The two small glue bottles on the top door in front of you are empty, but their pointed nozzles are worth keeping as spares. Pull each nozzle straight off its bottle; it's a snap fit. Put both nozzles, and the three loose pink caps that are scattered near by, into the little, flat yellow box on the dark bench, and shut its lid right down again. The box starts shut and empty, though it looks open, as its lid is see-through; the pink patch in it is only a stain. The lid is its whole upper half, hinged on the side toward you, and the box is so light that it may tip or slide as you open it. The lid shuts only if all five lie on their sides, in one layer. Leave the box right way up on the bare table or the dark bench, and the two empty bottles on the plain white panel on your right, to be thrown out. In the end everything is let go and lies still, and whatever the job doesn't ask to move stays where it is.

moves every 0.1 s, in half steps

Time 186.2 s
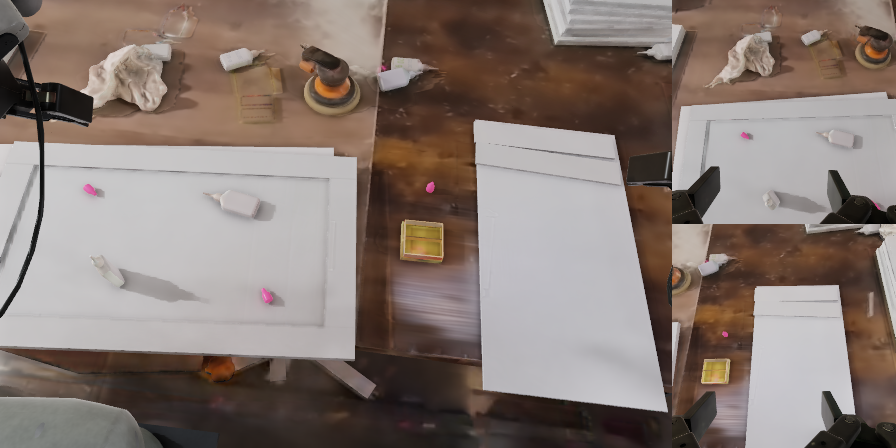C562 R598623329505587548599501488088e563578181 L426624351505588547600500490088e426577199

R495514507496496501460 L514508500496500501500
R488528516494492501460 L529518502494500501500
R480552529488484500460 L553532505488500502500
R471568544484478500460 L575544506484498502500
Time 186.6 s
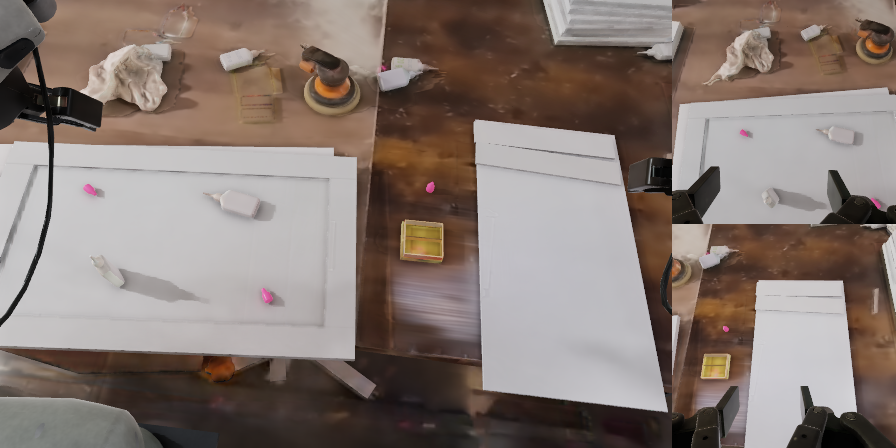C562 R597627329503589546600501491051e564575183 L428627351503589545599501490088e426576200

R472564546484478502460 L576540508484498500500
R470568550484476502460 L582544510484498498500
R470570552484474504465 L584544511484498498500
R469572554485470506481 L591542515482498498500
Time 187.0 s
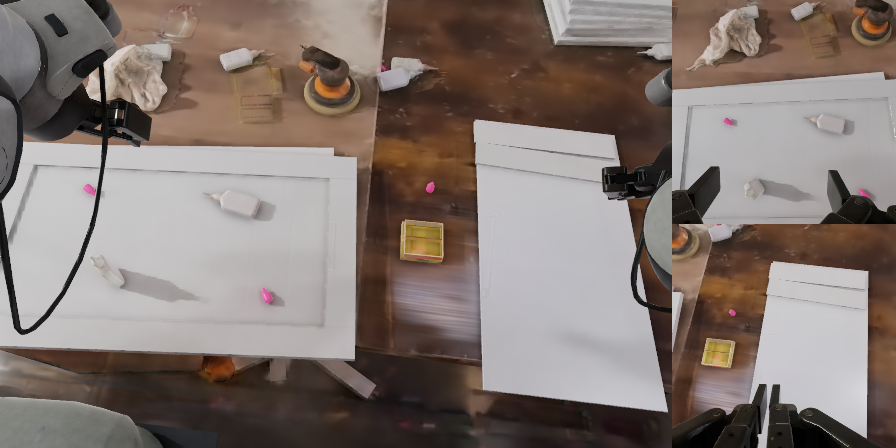C562 R592639335499592538600500503004e570567192 L439635351501593537599502490088e426571205

R476554545487476506492 L575530517486498498500
R474554548489476507500 L579530518486498498500
R472554548489474507500 L583530520483498496500
R468562550489468509500 L593536518481498496500
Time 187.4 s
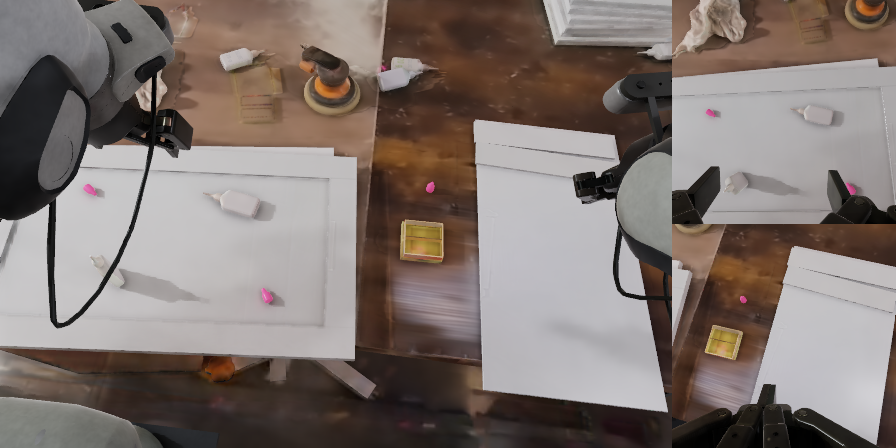C562 R589649339493595531599502515000e576559203 L448641351500595530599503490088e427565213

R473548544491474509500 L579528518486498498500
R475550544493474509500 L583532520484498498500
R475552544495472511500 L587534519484498498500
R471560544495468511500 L597540518482498498500
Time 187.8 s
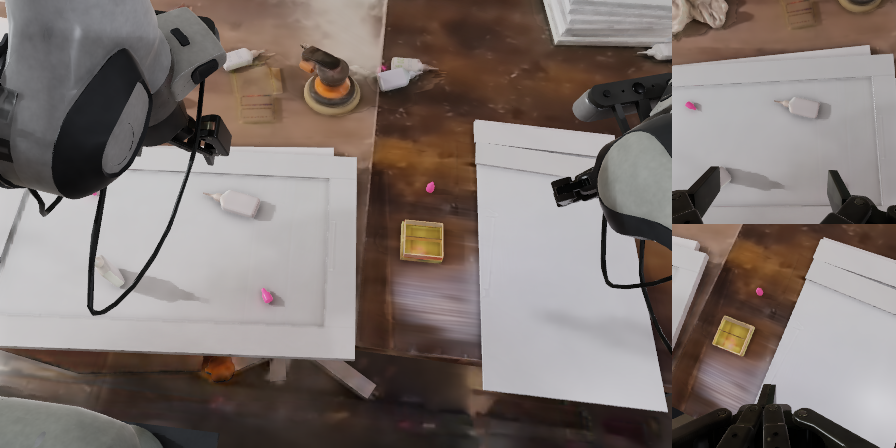C562 R585658343486596526596506529000e581554214 L458647352499597523599504490088e429559222

R477548539497476508500 L583530518486498498500
R479548539497476508500 L587534517483498496500
R477548537499474510500 L589536517481496496500
R475554538500468512500 L597540516481496496500
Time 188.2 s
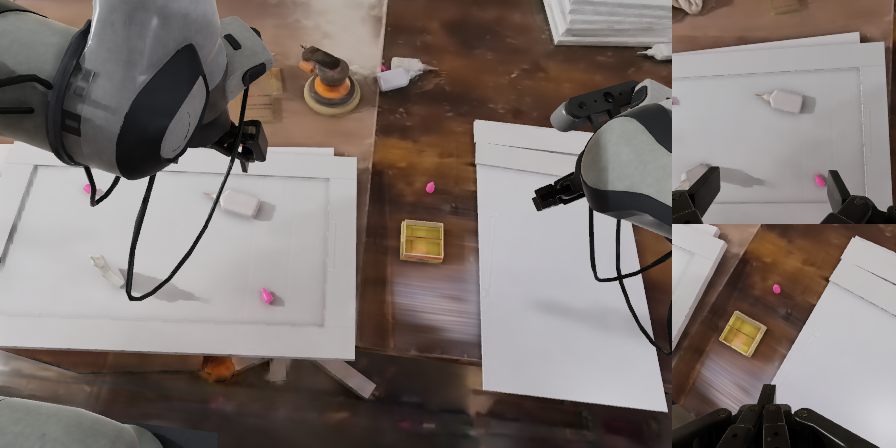C562 R582666346479595522590511541000e584551225 L468653353498599516599504489088e431554233

R482544533501476510500 L583532516484496498500
R484544532503476510500 L587536515484498498500
R484546532505474509500 L591538515482496498500
R480550531506470511500 L599542514480496499500
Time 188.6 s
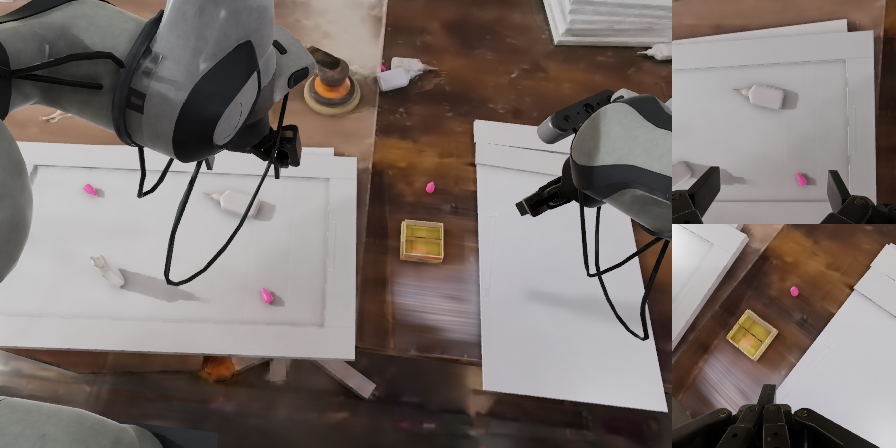C562 R579674348471594519583515554000e586550235 L478659354497600509599504489088e435551245

R485540528505476507500 L584534511484496498500
R487542528507476507500 L584536511482496498500
R487542528509476509500 L584538511480496499500
R485546526511472511500 L592542512478496501500
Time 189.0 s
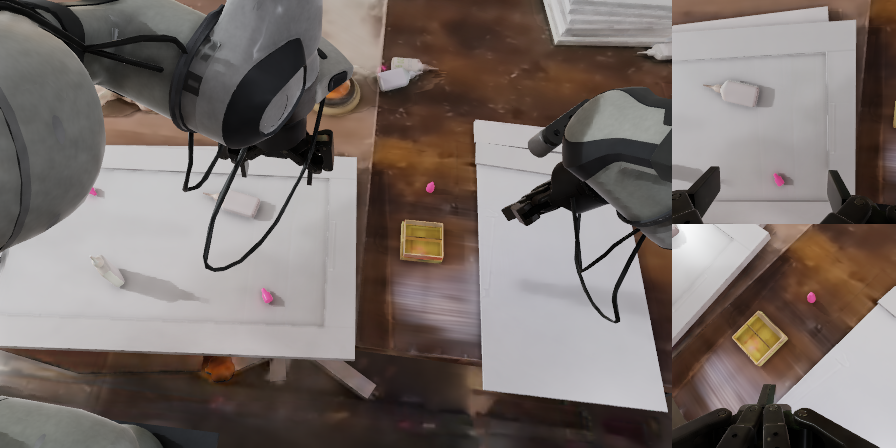C562 R576680349464592518576517563000e586550243 L488665355497600502599503490088e437549256

R491538523509478507500 L576532510482498500500
R493540523509478507500 L578536512482498502500
R489540524511476507500 L578538512482498504500
R487544522513472510500 L584540513481498507500
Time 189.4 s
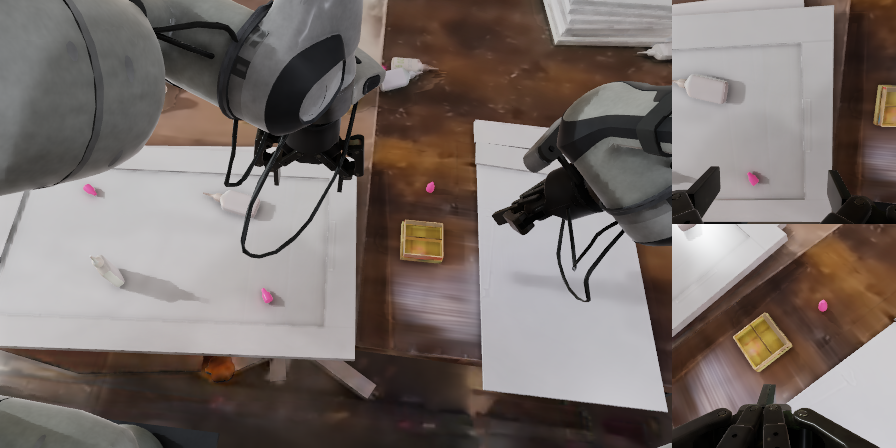C562 R574687351457588518565517574000e583550253 L500672356498600492599501490088e441550271

R490536517509478509500 L570532513485498506500
R492536515511478509500 L573536517483498506500
R490534515513478508500 L575538517483498508500
R486538516516474512500 L581542518481498509500
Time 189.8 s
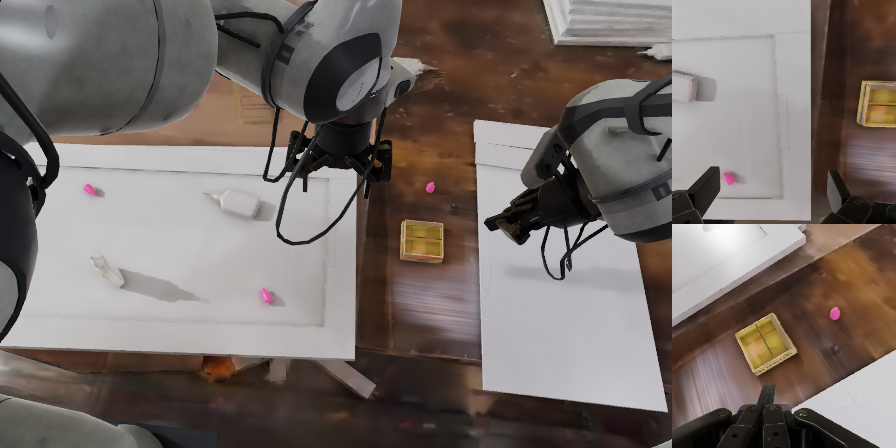C562 R572692351451585518555515582000e579551262 L510677356497599484600501490088e445554285

R490530515513480508500 L569534517485500508500
R492530515513480508500 L573538519485500506500
R492530515515480508500 L575540519485500506500
R492532513518478512500 L581542518483498508500
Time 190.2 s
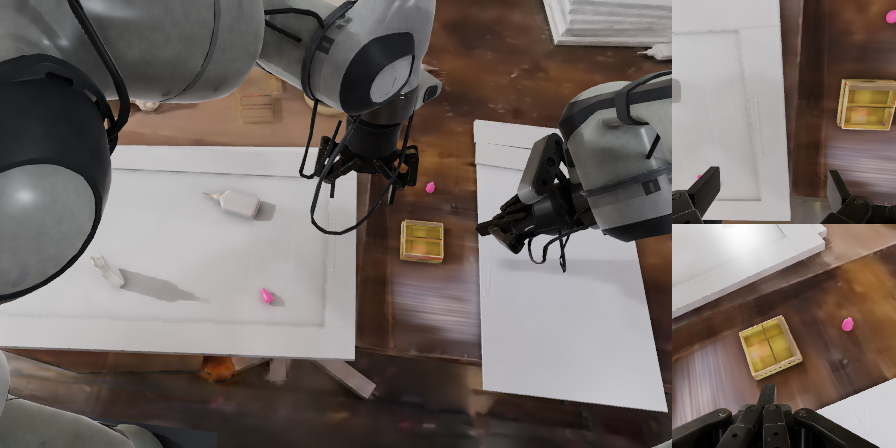C562 R570697351447583518546511588000e575553268 L519683357496597477599501490088e449559296

R497526510515484510500 L567534518487498508500
R499524510513486508500 L571538519487500508500
R498522512515488508500 L573540521485500508500
R494522513517486510500 L581544522485500508500
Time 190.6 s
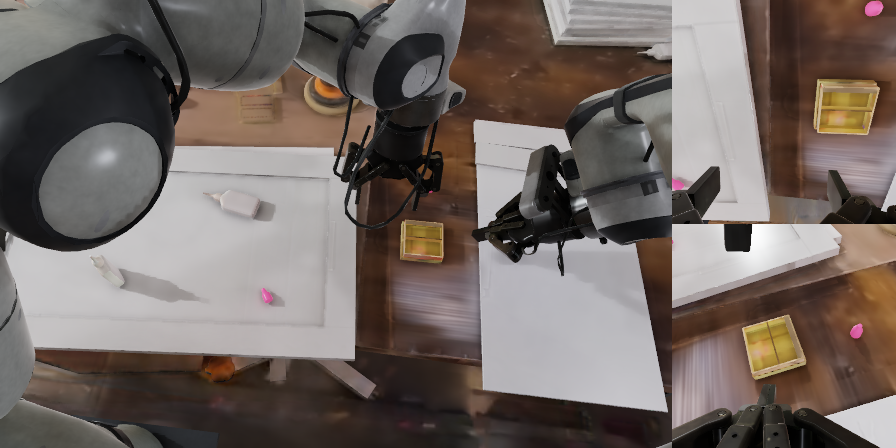C562 R570701351442579518537506593000e572556275 L531689357495595468599502490088e455568307

R496518513513490508500 L565536522487498508500
R498524512511492509500 L568542524487498508500
R498530514511492507500 L570544525487500510500
R496534515511492507500 L572542525487500510500
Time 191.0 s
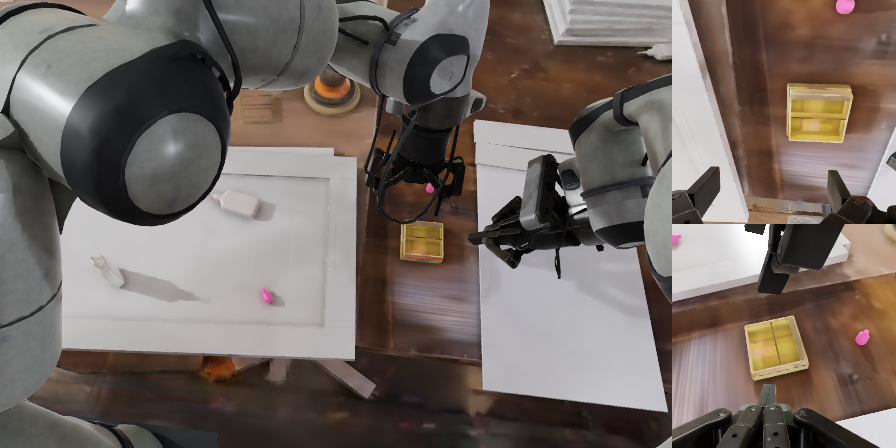C562 R569705350438576519532502595000e571558279 L541695357494592460599502490088e462579316

R498532512507496505500 L572548525489500509500
R500528512504498503500 L564548524491500509500
R500520514 L551546524493500509500
R500512516504500503500 L537534521495498507500
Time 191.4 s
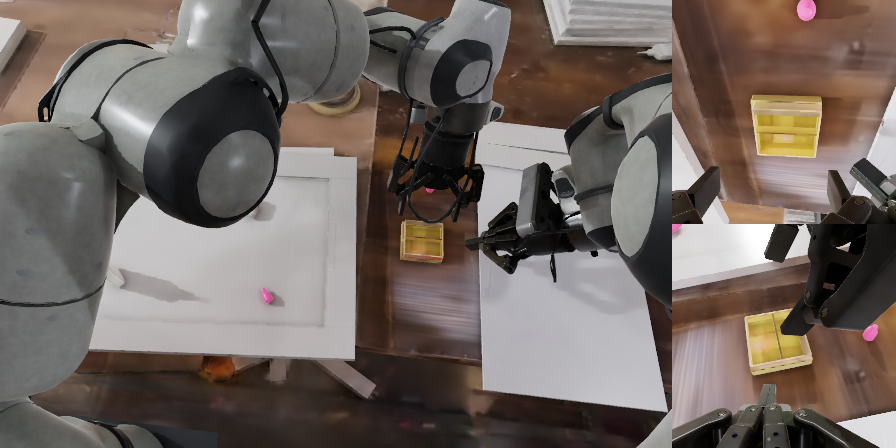C562 R569709350438576518530502595000e569560284 L549702358493589455599503489088e469590321

R500504516505500505500 L525528521497498506500
R500500516505502505500 L515522520499500506500
R500498514505502505500 L508518517501500508500
R500498514504502503500 L506518515503500508500
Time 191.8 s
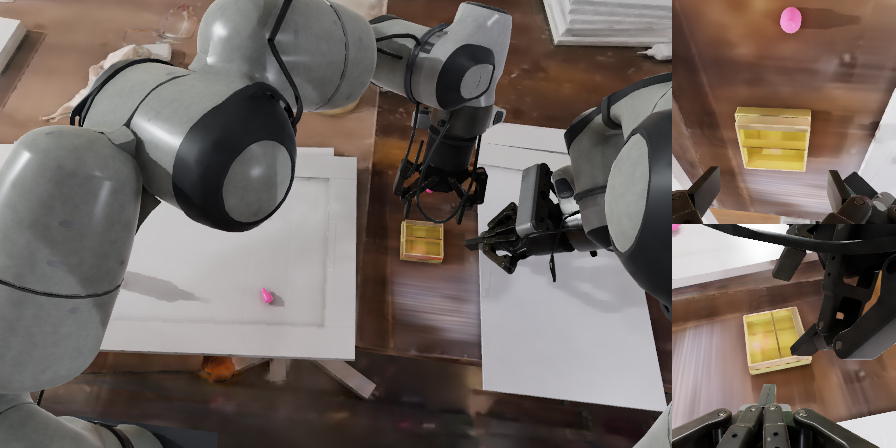C562 R569709350438576518530502595000e569561285 L552706359493588452599502490088e472597323

R498498514504502503500 L506518513503500508500
R499500510 L504518512503500506500
R501500506 L502518512503500506500
L500514512505500505500
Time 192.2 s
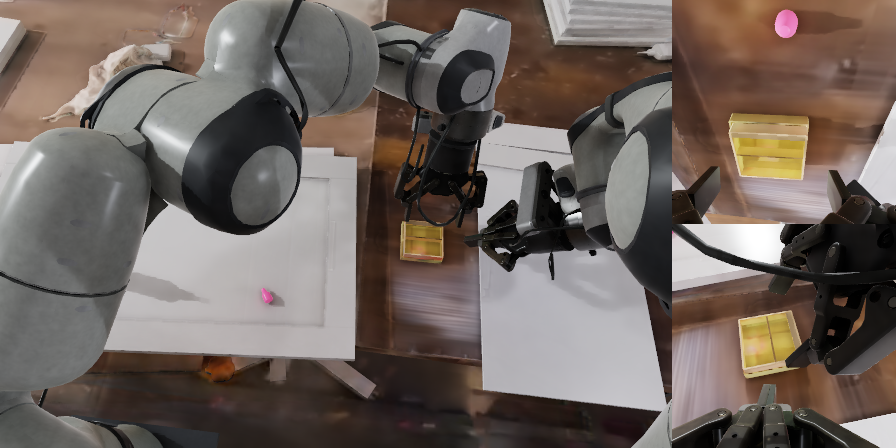C562 R569709352437575520531500595000e569561285 L553709359493587451599503490088e473600324

L500510514505500505500
L502504514505502505500
L502502516505502505500
L502502514505502505500
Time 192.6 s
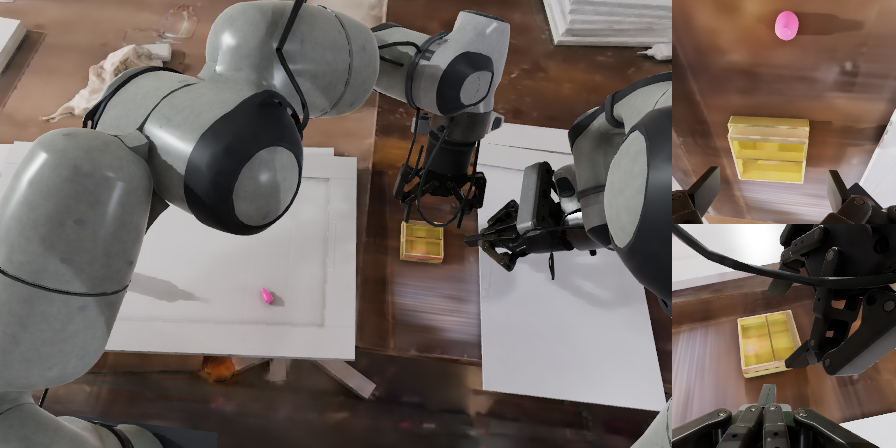C562 R569709352437575520531500595000e569561286 L553710359493587452599503490088e473601324

L502502514505502505500
L501500510505500505500
L501500506
hold
